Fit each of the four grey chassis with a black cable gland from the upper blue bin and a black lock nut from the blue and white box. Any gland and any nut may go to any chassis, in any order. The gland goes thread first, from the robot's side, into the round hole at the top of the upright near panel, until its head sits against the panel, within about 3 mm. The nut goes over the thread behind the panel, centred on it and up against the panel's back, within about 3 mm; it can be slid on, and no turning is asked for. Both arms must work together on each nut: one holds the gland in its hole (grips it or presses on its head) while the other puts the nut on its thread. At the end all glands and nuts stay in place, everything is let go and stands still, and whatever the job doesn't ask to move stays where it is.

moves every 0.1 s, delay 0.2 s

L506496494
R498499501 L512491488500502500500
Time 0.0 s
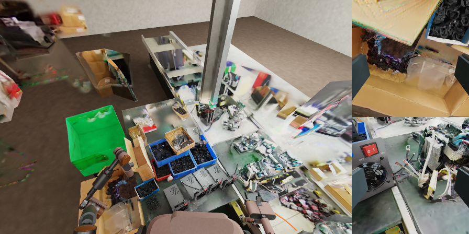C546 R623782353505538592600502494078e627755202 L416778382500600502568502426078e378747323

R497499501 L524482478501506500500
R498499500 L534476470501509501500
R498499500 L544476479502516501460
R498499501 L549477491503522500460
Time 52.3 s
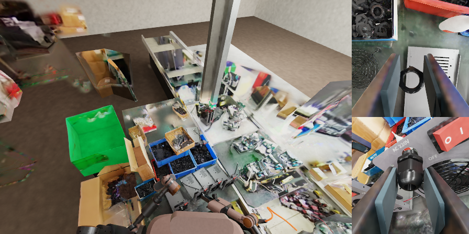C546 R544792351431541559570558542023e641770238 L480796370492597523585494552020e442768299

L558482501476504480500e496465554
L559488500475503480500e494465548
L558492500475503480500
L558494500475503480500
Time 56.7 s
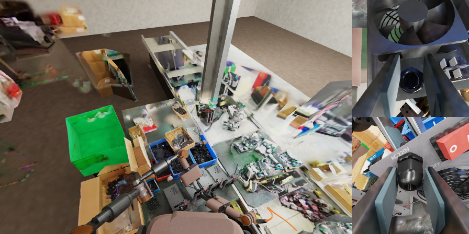C546 R542792353431541559570558542023e639771240 L539793361548570447583483552020e445732344

Le496496504
L500501498
hold
L501500498
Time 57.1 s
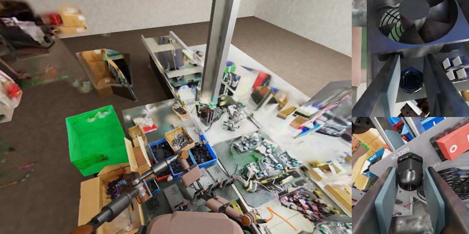C546 R542792353431541559570558542023e639771240 L539794360548570447583483552020e444731344

L501500498
L501500498
L501500498
L501500498
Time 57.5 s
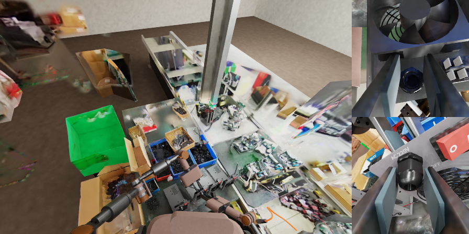C546 R542792353431541559570558542023e639771240 L539794360548571448583483552020e444731344

L501500498
L502500498
L502500497
L501500497
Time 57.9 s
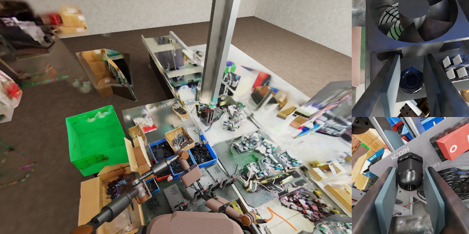C546 R542792353431541559570558542023e639771240 L540793360548571448583482552020e444732344

L501501498
L501501498
L501500498
L500500500
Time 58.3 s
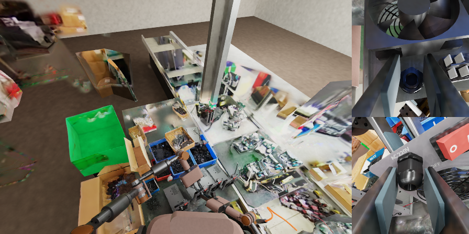C546 R542792353431541559570558542023e639771240 L540793359548571448583482552020e444732344

L500500500
hold
hold
L501500499500500500514
L500500499500500500508
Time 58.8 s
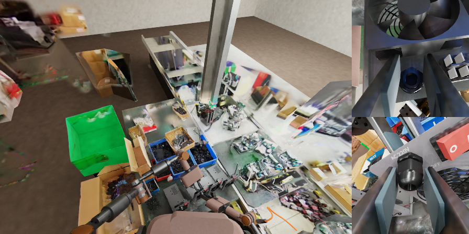C546 R542792353431541559570558542023e639771240 L540793359548571448583482552020e444732344

hold
hold
hold
hold
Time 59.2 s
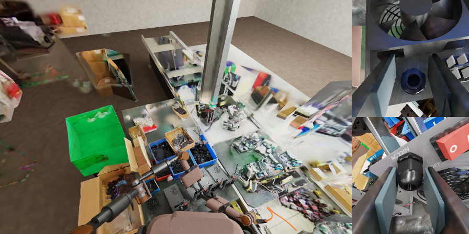C546 R542792353431541559570558542023e639771240 L540794359547571448584483552029e444732344

hold
R501500500500501500514 L500497501
R500500500500501500513 L499495501
R501499500500500500505 L495488505
R502498499 L490483509501501500500
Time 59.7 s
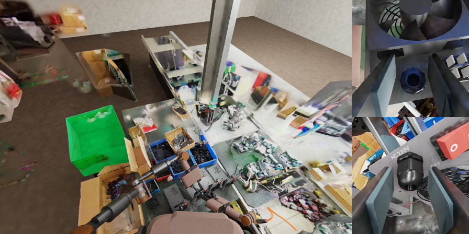C546 R542792353431541559570558542033e639771240 L540793359548571448583483552029e443732344

R506498494 L479478520506508500500
R509498489 L470476528510514501500
R513493486 L463474536514520502500
R514488484 L458475539517525503500
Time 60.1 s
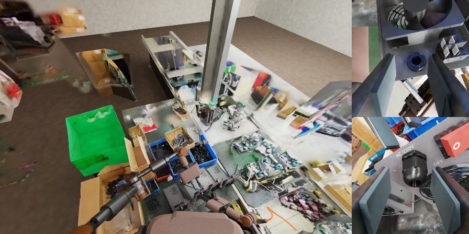C546 R543791351430541559570558542035e640770239 L535786363543573447588480544029e442727347

R512480488 L456475541519526503500
R509474491 L456476541519526503500
R506477495 L456480542519525503500
R504485498 L456484542518524503500e494485506
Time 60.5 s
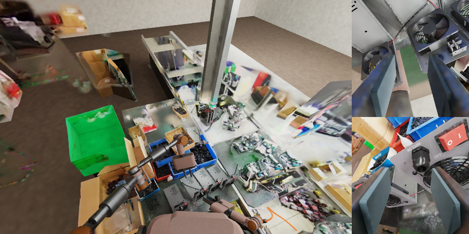C546 R547785346430541559570558542035e644767234 L519776379525586455596474504029e443712354

R503493500 L455492544517523503500e493493503
R501498500 L457499544515521502500
L456503545515520503500
L455504546515519503500
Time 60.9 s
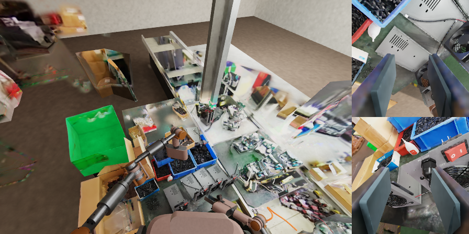C546 R548779345430541559570558542035e644767233 L502772397510596472591480463029e440705356

L455506545514519502500e481507501
L456508544514519502500e480512499
L466515535510513501500
L474521528506508501500
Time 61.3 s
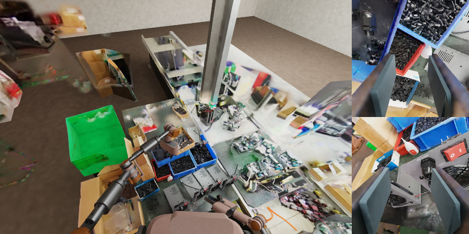C546 R548779345430541559570558542035e644767233 L485774416502600492575493434029e433704358

Re494501496 L484522517503503501500
Re494501496 L491520508e507509497
L497513502e507508497
L500507500
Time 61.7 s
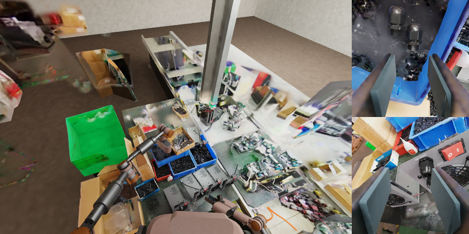C546 R549780345431541559570557542035e644767233 L476782427501600500568500427029e430707358

L500503500
hold
hold
hold
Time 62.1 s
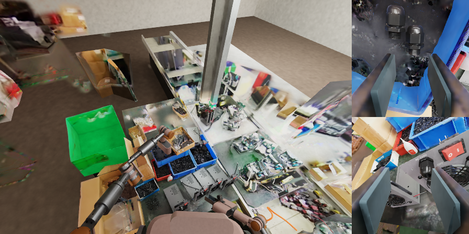C546 R549780345431541559570557542035e643767232 L476784427501600500568500427029e432709357

L501505502
L503510504500501500500
L502515502
L501517499
L499510498
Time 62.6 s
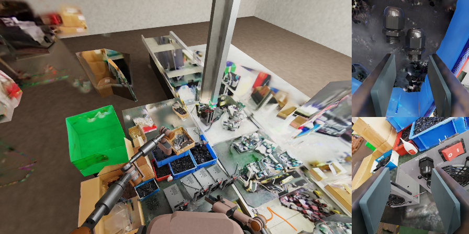C546 R549780345431541559570557542035e643767232 L477788427501600500567500426029e434709357

L499503499
hold
hold
hold
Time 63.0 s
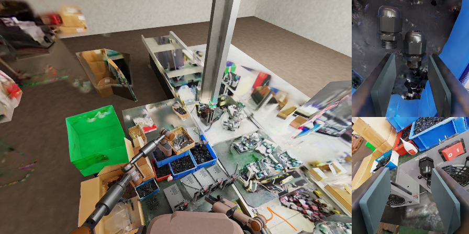C546 R549780345431541559570557542035e643767232 L477791427501600500567499426029e435710356

L500501500
L500502499
L501503499
L501503499
L500502500
L500502500
L501503499
L501503499
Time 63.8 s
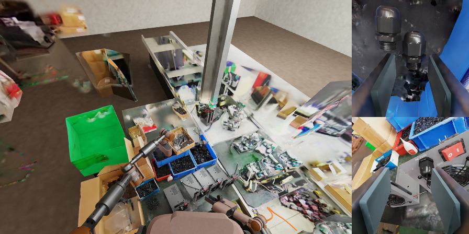C546 R549780345431541559570557542035e643767232 L477792427501600500567499426029e435710356

L501503499
hold
L500502500
L500503500
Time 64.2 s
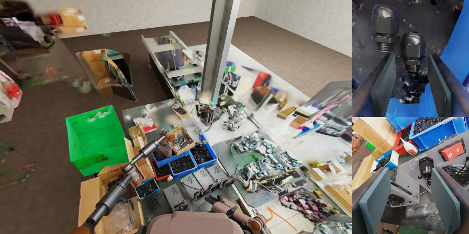C546 R549780345431541559570557542035e643767232 L477793427501600500567499426029e435711356

L500503500
L500503499
L500502500
L500503500
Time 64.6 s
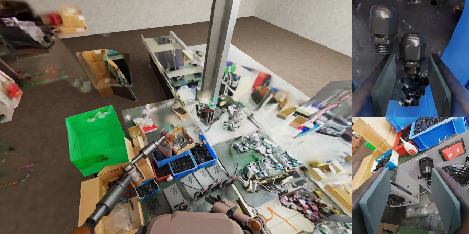C546 R549780345431541559570557542035e643767232 L477794427501600500568499426029e435711356

L501503500
hold
L500501500
L500502500
